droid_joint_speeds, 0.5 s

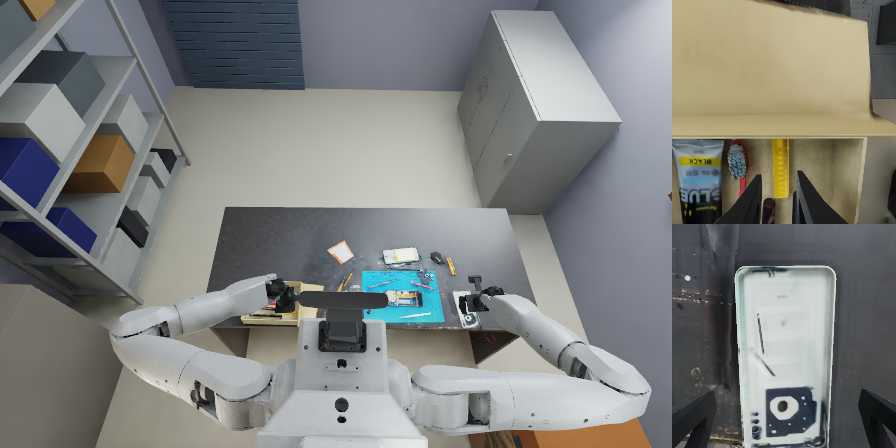R joints -33 -89 72 104 -93 -37 -12, 407 -527 61, 25 3 -97, 10 -99 -1, 87. L joints 49 66 -86 -119 9 46 46, 385 193 65, 1 -19 -98, -100 2 -1, 21. Camera -118 12 1424, 55 1 -83, 1 -100 0

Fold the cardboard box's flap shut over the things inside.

[0.00, 0.00, 0.00, 0.00, 0.00, 0.00, 0.00, 0.02, 0.05, 0.03, 0.02, -0.06, 0.01, 0.03, 0.05, 0.76]
